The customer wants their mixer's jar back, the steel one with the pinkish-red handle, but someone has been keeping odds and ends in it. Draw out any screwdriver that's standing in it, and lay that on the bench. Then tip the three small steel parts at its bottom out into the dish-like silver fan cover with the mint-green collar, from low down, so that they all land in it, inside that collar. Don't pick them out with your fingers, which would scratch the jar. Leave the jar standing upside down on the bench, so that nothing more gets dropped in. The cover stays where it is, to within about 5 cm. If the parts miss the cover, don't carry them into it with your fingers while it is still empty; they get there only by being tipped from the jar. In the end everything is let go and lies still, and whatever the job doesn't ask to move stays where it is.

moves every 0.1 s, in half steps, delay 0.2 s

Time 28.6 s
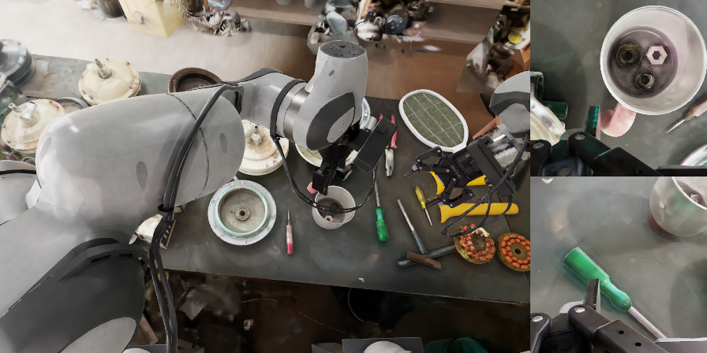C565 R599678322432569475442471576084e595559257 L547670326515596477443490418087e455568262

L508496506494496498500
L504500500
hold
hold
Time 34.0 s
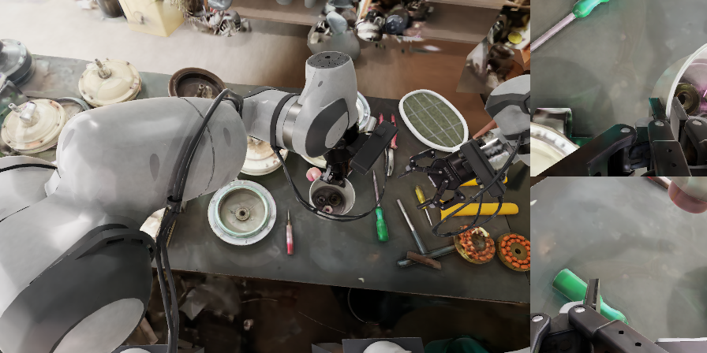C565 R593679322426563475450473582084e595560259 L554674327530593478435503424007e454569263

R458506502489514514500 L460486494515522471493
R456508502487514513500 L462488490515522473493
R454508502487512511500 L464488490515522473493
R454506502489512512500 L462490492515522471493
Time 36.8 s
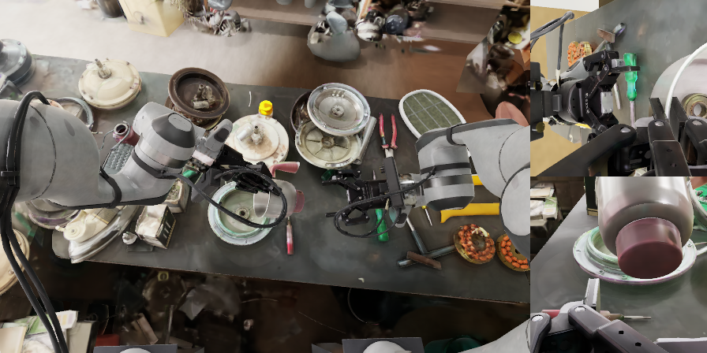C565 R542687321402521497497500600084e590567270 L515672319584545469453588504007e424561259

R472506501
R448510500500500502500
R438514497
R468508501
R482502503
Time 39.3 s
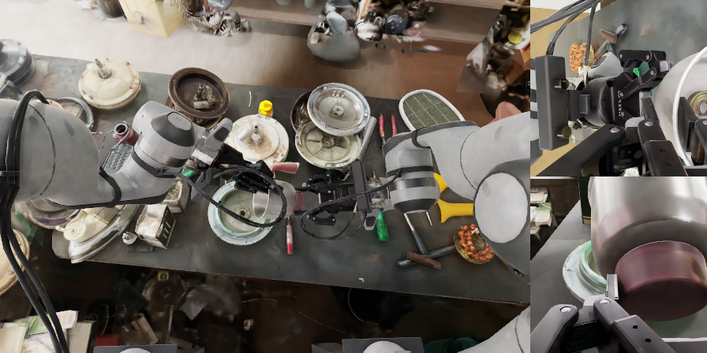C565 R524691321402520497497500600062e585568273 L515672319584545469454589504023e424561259

R502496502 L478492507
R502496502 L457478514
L443466519
L451472516
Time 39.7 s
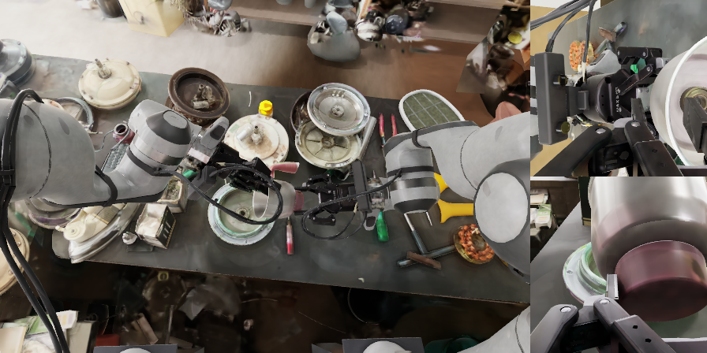C565 R524690321402519498498500600062e585568273 L512671321584545469454589504032e423561258

L455460514
L455446514
L445424518
L449420516
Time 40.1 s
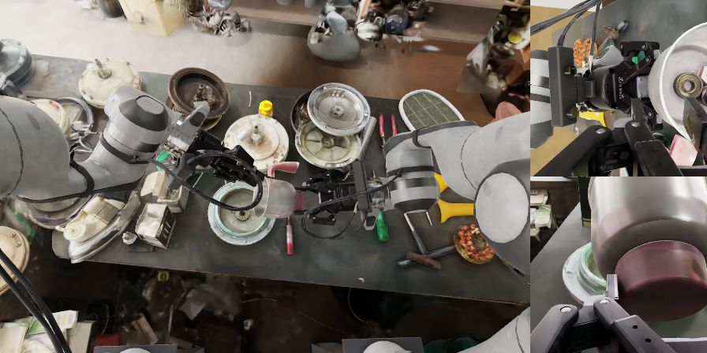C565 R524690321402519498498500600062e585568273 L502663325584545469454589504032e422559254

L476458507
L492490500
L502510496
L500504502
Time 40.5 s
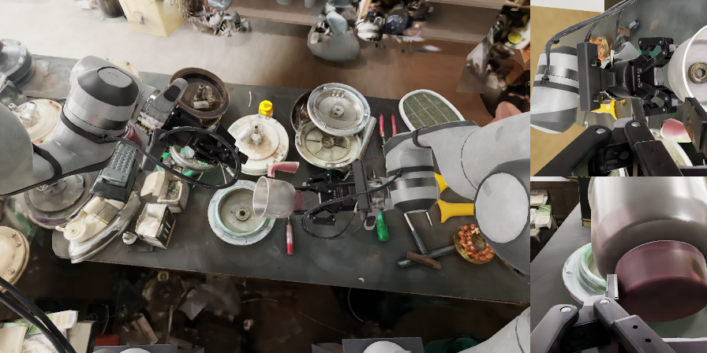C565 R524690321402519498498500600062e585568273 L494650327584545469454589504032e423555248

hold
hold
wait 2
R498500500500500490490 L470496497500498504510
R498500502501500480490 L442492491500496506510
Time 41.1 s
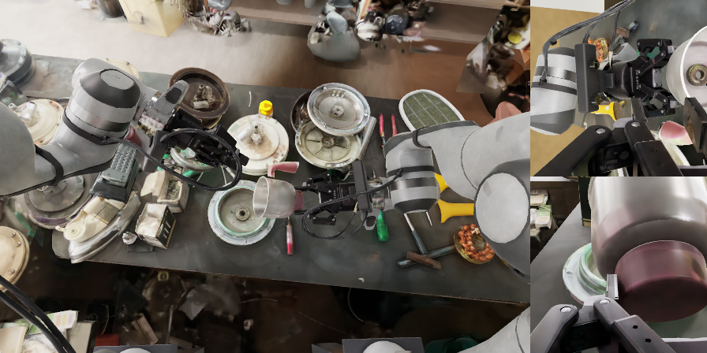C565 R524690321402519498498500600061e585568272 L494651327584545469454589504032e423555248

R494498502501500476490 L433486487500496506507
R492496500501500480490 L437486485500496506511
R496500498501500480490 L439490487500496508511
R496498498501500482490 L437488487500496506507
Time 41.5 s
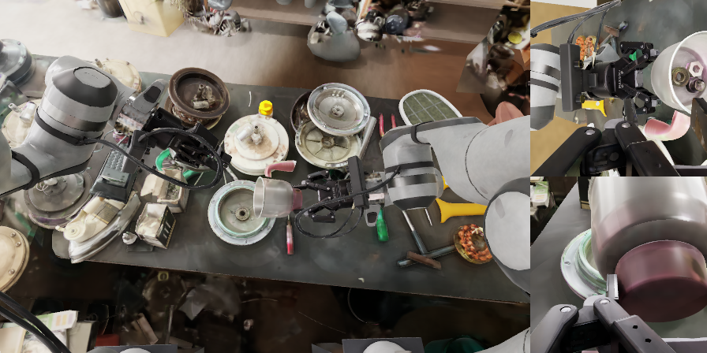C565 R523689321405531497497500600061e582563266 L483649326583548471451587503044e424554244

R492494500501500480490 L439488487500496506510
R492496500501500480490 L436490489500496506510
R494498500501500480490 L439488487500496506509
R492496498499500482490 L439486487502496506511
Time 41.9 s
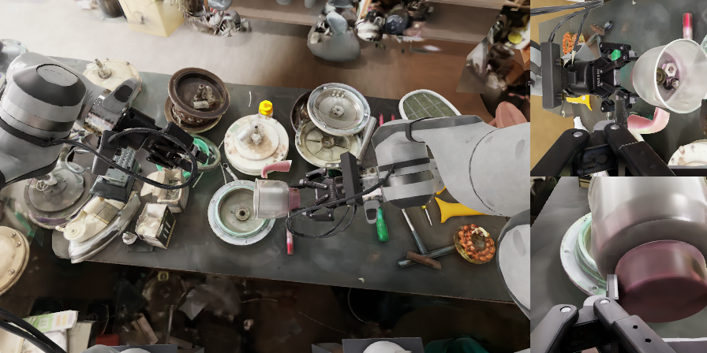C565 R523689321410544498497500600061e579559259 L470647324581552474446584501059e425552239

R492498500499500480490 L439488487502496506510
R492498500501500480490 L439488487500496506507
R490492500501502480490 L437488487500496506510
R492490500501502480490 L436488489500496506511
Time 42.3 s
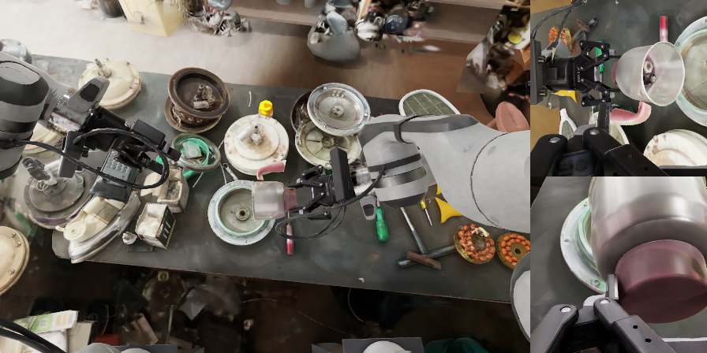C565 R521688321417556497497500600061e577555252 L456645323580556477442582499074e425551235

R492488500501500480490 L440486489500496506508
R490488502501500480490 L438486489500496506500
R490488500501500480490 L436486489502496506500
R490490502501500480490 L439486487502496506500
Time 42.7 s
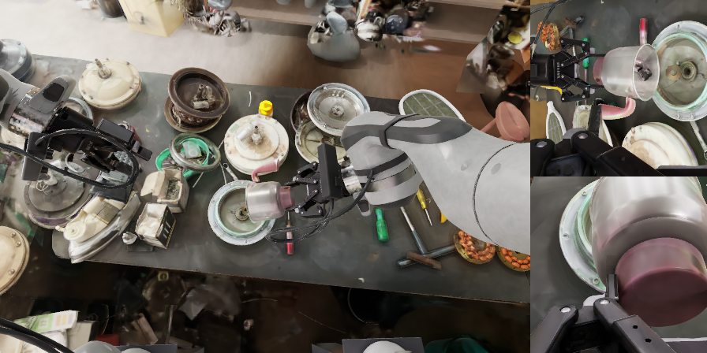C565 R519686321425567497497500600062e576553245 L443643321578559480439579497085e425550232

R488490499501500480490 L439486487500496506500
R490490502503500478490 L438488489500496506500
R490488502503500480490 L438486491500496506500
R488488501501502480490 L438486489500496506500
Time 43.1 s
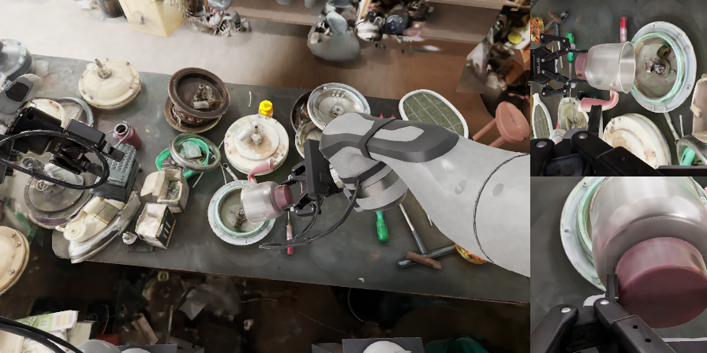C565 R517683321435576497497501600061e575551240 L430640319576563483435576495085e424550231

R488490501501502480490 L438486489500496506500
R488490505503500480490 L440488489500496506500
R484488503503500478490 L438488489500498506500
R484488505501500476490 L436488491500498506500
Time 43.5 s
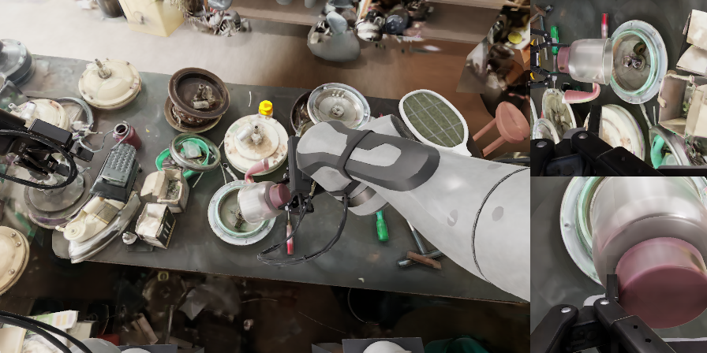C565 R514681320447585498497501600061e574551236 L416638317573567486432573492085e422550230

R486492505503500482490 L452488494
R482490505503502480490 L456490492500496502500
R484490505503502474490 L452492494500496506500
R472484505503500470490 L442488491500496506500
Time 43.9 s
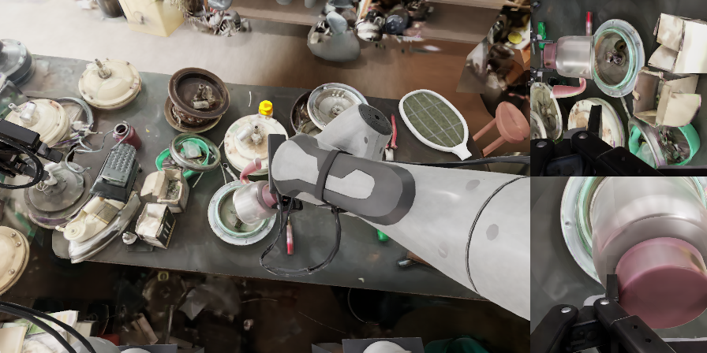C565 R511679320460591498497501600061e572550234 L405636315571569488430570491085e419550230

R470482505501500472490 L450488492500498504500
R480480507501500474490 L464492496
R476472509503500476490 L468492495500498504500
R474468505503500480490 L476494495
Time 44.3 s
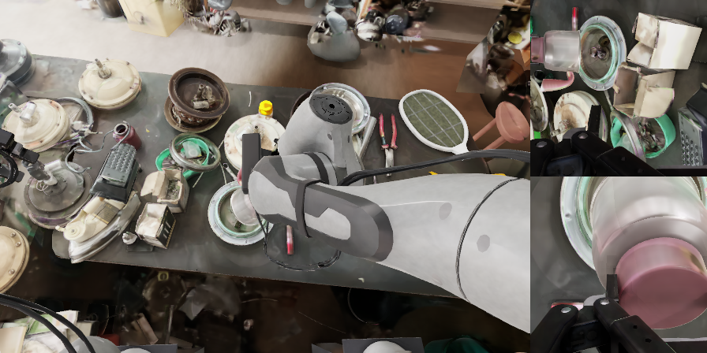C565 R507676320479598498497501600061e571550234 L394634314568572490427568489085e417551231

R478472503501500482490 L484496495
R482478507501500486490 L490496498
R488488507502498492490 L492498498
R488490503502498496490 L496498498
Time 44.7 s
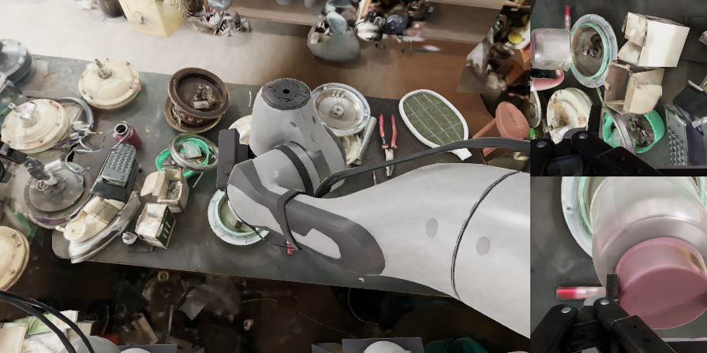C565 R504670320494600499498501600061e570551234 L390633313567573490426566488085e416551231

R488490501502500496490 L500498500
R486484503502500494490 L498498500
R484484503500498494490 L498498500500500502500
R486486503500498494490 L496498498
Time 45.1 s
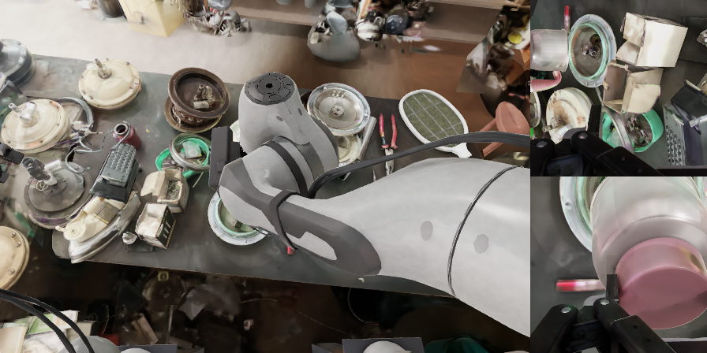C565 R503668320499600500498500600061e569551235 L389633313567573490426566488085e415551231

R486488505
R488494503
R492498502
R494500502
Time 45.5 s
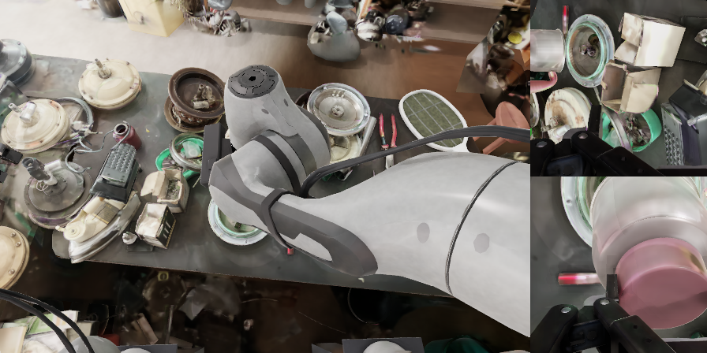C565 R502666320503600499498501600061e568551236 L388633313567574490426566488085e415551231

R492500504
R492500504
R492500504
R494500502
R496500502
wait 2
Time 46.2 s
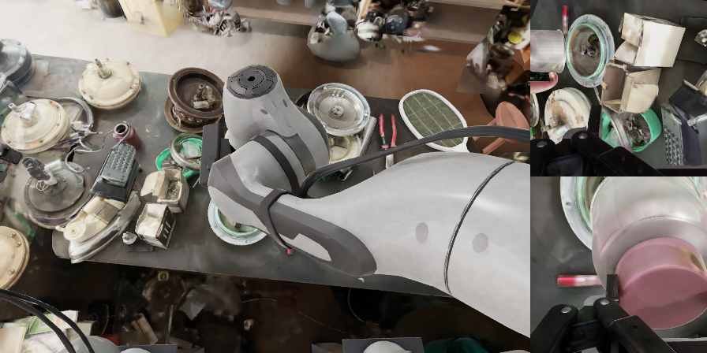C565 R501666321503600500497500600061e568551236 L388633313567574490426566488085e415551231

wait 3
R528502495500500494490
R558504491500500490490
R581506488501500488490
R552502492502500494490
R548502492500500494490
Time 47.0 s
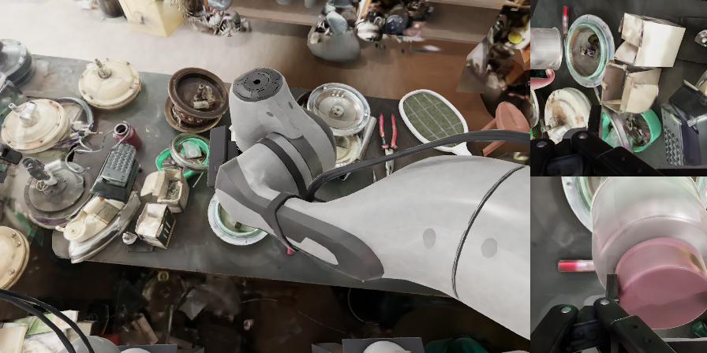C565 R508666320507600500497501600061e569551234 L388633313567574490426566488085e415551231

R558504493500500490490
R580506492501500488490
R550502494502500492490
R546502492502500494490
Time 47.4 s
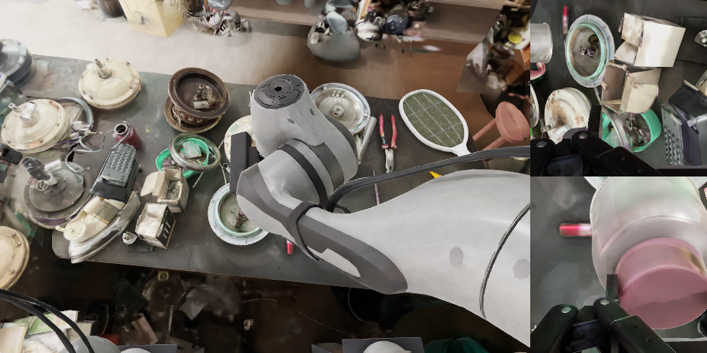C565 R520667318513599499497501600061e572550229 L388633313567574490426566488085e415551231

R560504493500500492490
R583506490501500488490
R552502494500500492490
R544502492502500492490
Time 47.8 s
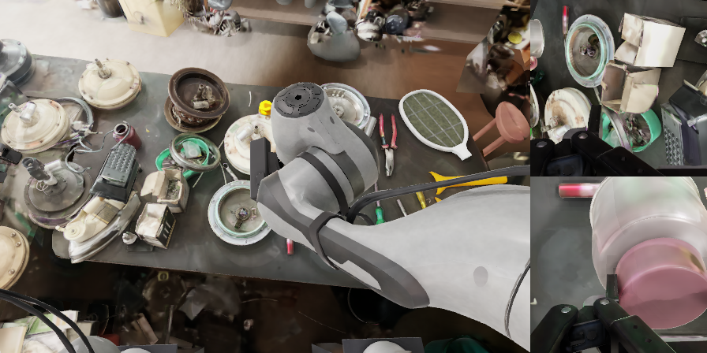C565 R532668316518598500497501600061e574549225 L388633313567574490426566488085e415551231

R558506491500500490490
R581508488501500488490
R548504492500498494490
R540516494502498494490
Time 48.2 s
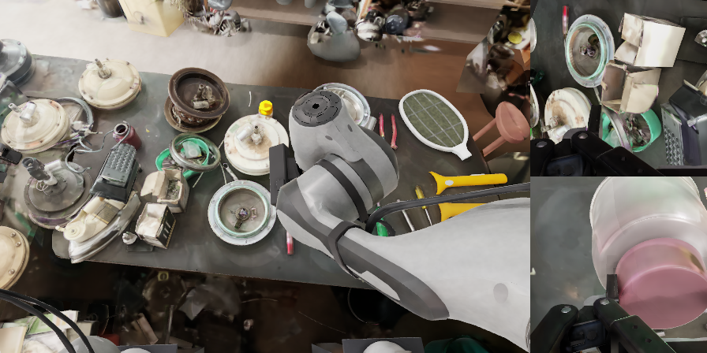C565 R544669315524597500498501600061e575549221 L388633313567574490426566488085e415551231

R550530494502500492490
R548530494500502492490
R524540499
R508550500
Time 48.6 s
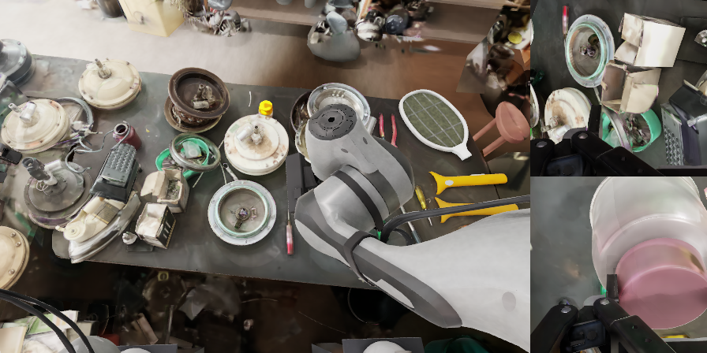C565 R554674313529596500497501600061e576549220 L388633313567574490426566488085e415551231

R510558500
R510544502
R504528502
R502526498
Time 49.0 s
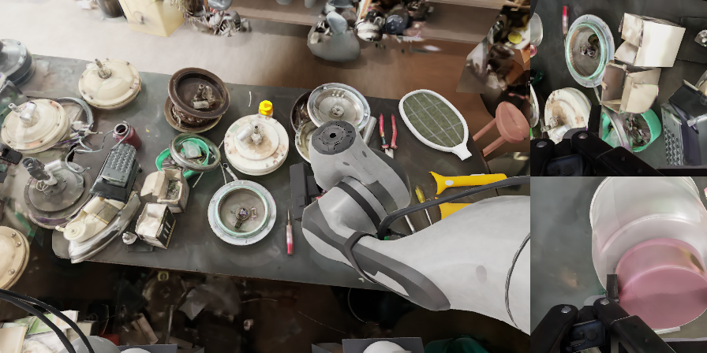C565 R556684313529596500498501600061e575549226 L388633313567574490426566488085e415551231

R502524498
R504518502
R504514502
R504516500
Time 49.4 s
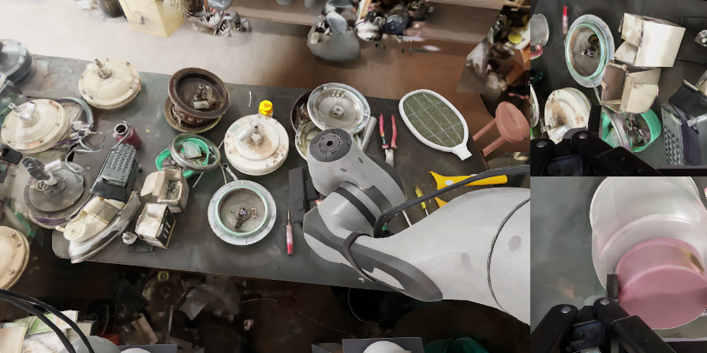C565 R556689313529596500498501600061e575550230 L388633313567574490426566488085e415551231

R502516500
R502516500
R502510500
R502504500
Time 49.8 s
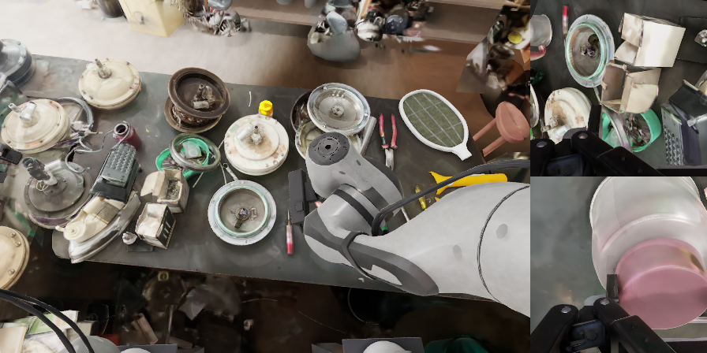C565 R556692313529596500498501600061e574550233 L388633313567574490426566488085e415551231

R504502500
R504502500
R504502500
R504502500
R504502500
R504502500
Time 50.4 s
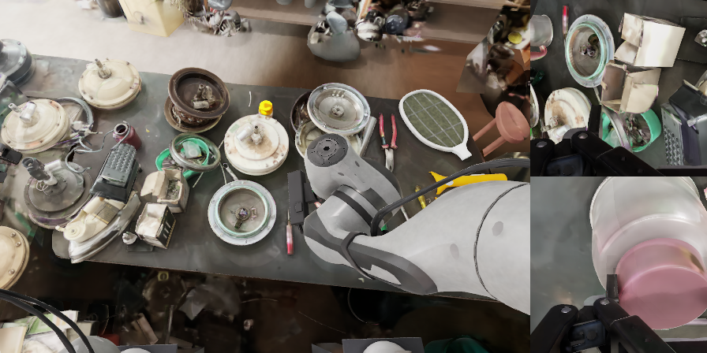C565 R556692313529596500498501600061e574550234 L388633313567574490426566488085e415551231

R504502500
R504502500
R504502500
R504502500
R504502500
R504502500
R504506500
R504508500
R504508500500500498527
R504508500500500500527
R504508500500500500527
R500502500500500500519
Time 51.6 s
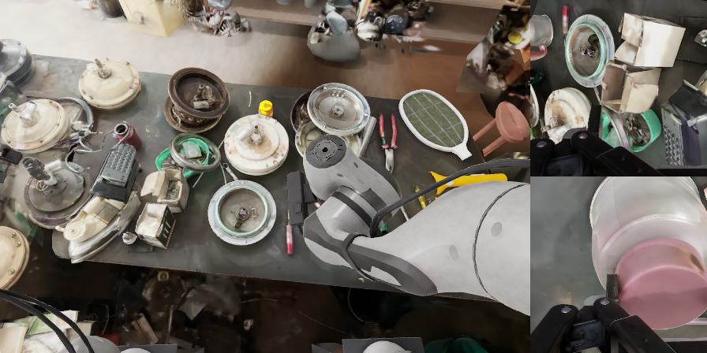C565 R556693313530595500497500600065e574550234 L388633313567574490426566488085e415551231

R492486496500498500510
R490474498
R490448498
R492430496
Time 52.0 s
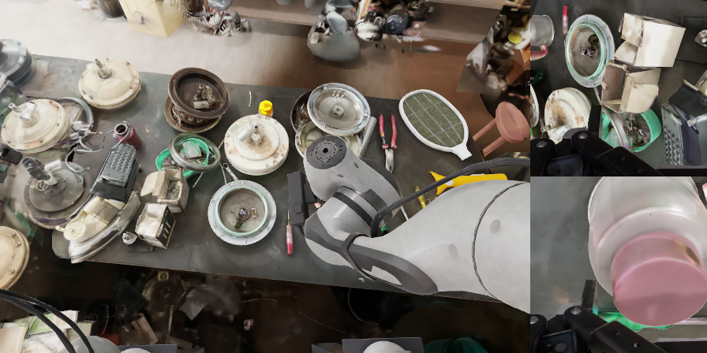C565 R556692313530595501497500600088e574550233 L388633313567574490426566488085e415551231

R492414496
R490412494
R490414496
R490414496
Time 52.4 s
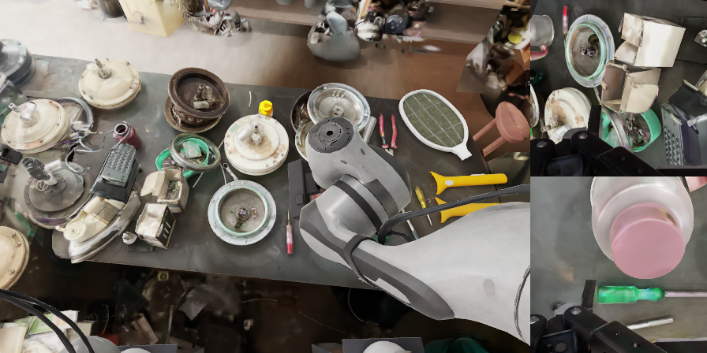C565 R554677313530595502497499600088e576549222 L388633313567574490426566488085e415551231

R494452496
R496488496
R498512498
R498504502
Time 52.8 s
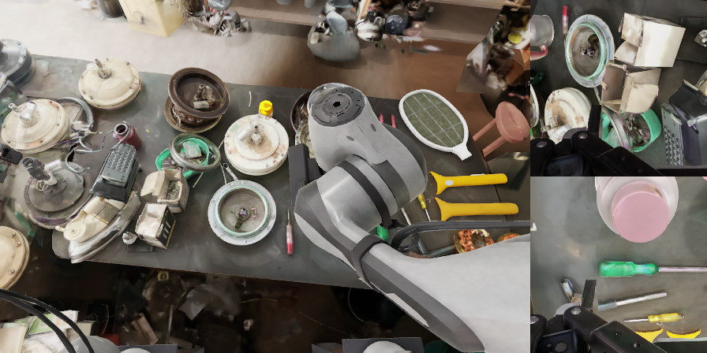C565 R553663313530595501497500600088e577549213 L388633313567574490426566488085e415551231

hold
hold
hold
hold
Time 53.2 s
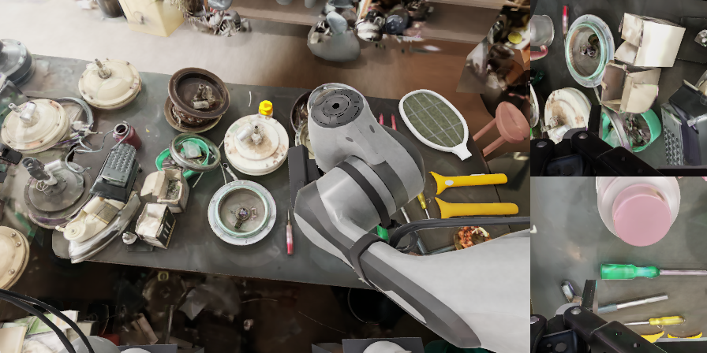C565 R553664313530595501497500600088e577549214 L388633313567574490426566488085e415551231

hold
hold
hold
hold
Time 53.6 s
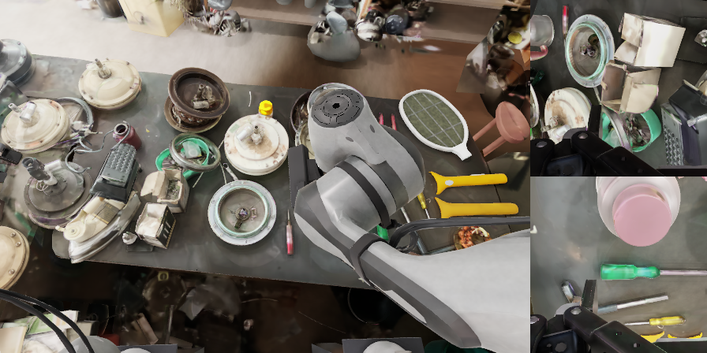C565 R553664313530595501497500600088e577549214 L388633313567574490426566488085e415551231

hold
hold
hold
hold
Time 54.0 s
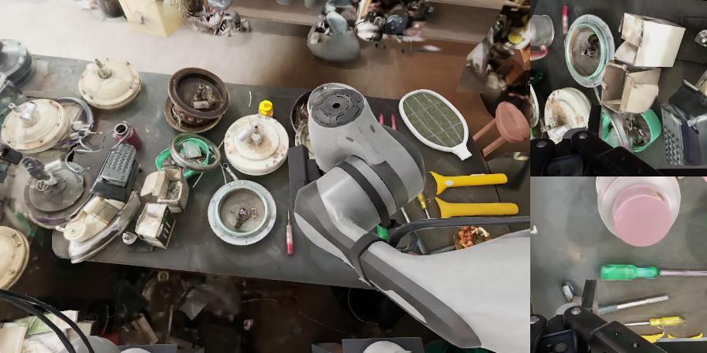C565 R553664313530595501497500600088e577549214 L388633313567574490426566488085e415551231

hold
hold
hold
hold
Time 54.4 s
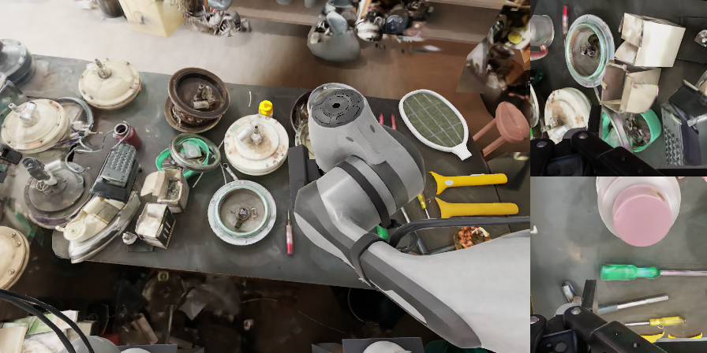C565 R553664313530595501497500600088e577549214 L388633313567574490426566488085e415551231

done
